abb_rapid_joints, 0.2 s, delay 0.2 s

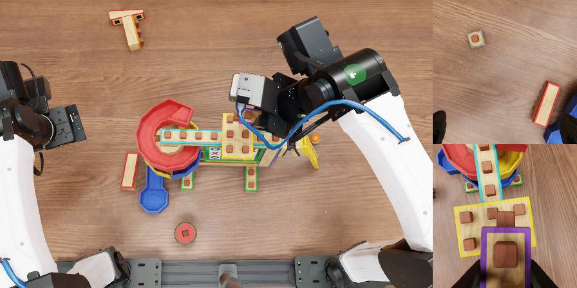R joints 27 92 99 -80 -20 -50, 277 -49 284, 10 42 -90, 98 -18 3, 31. L joints 20 78 74 -68 1 2, 273 345 221, 29 8 -95, 30 -95 1, 83. Camera 26 42 910, 31 -2 -95, -1 -100 2
T_ROB_R: MoveAbsJ [26.6,92.2,99.5,-80.5,-19.7,-50.4], vmax, fine, tool0;
T_ROB_R: g_MoveTo 31.0;
T_ROB_L: MoveAbsJ [19.7,77.9,74.2,-68.3,1.1,2.0], vmax, fine, tool0;
T_ROB_L: g_MoveTo 83.2;

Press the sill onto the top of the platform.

T_ROB_R: MoveAbsJ [29.5,95.5,100.4,-78.6,-24.8,-55.1], vmax, fine, tool0;
T_ROB_R: g_MoveTo 0.0;
T_ROB_L: g_MoveTo 83.4;
